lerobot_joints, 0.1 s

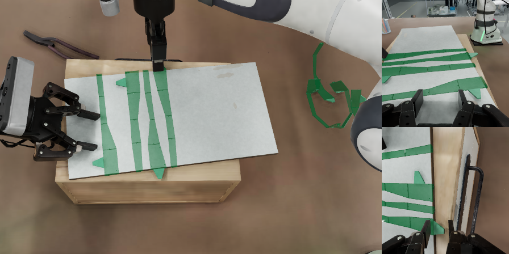R joints 41 46 7 -56 9 84 -52, 429 -5 228, -38 -6 -92, 91 14 -39, 31. L joints -54 -13 9 -157 -106 142 139, 270 112 229, -1 -86 -50, -100 1 0, 57. Camera 0 1 917, 38 -10 -92, -2 -100 10
{"right_j1.pos": 40.9, "right_j2.pos": 46.1, "right_j3.pos": 6.9, "right_j4.pos": -56.4, "right_j5.pos": 8.9, "right_j6.pos": 84.0, "right_j7.pos": -52.2, "right_grip.pos": 36, "left_j1.pos": -53.8, "left_j2.pos": -13.3, "left_j3.pos": 8.5, "left_j4.pos": -156.9, "left_j5.pos": -106.1, "left_j6.pos": 141.8, "left_j7.pos": 139.3, "left_grip.pos": 65}

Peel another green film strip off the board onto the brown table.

{"right_j1.pos": 40.8, "right_j2.pos": 43.3, "right_j3.pos": 6.8, "right_j4.pos": -60.7, "right_j5.pos": 8.8, "right_j6.pos": 85.7, "right_j7.pos": -52.2, "right_grip.pos": 36, "left_j1.pos": -53.8, "left_j2.pos": -12.9, "left_j3.pos": 8.4, "left_j4.pos": -157.5, "left_j5.pos": -104.9, "left_j6.pos": 142.5, "left_j7.pos": 139.0, "left_grip.pos": 64}
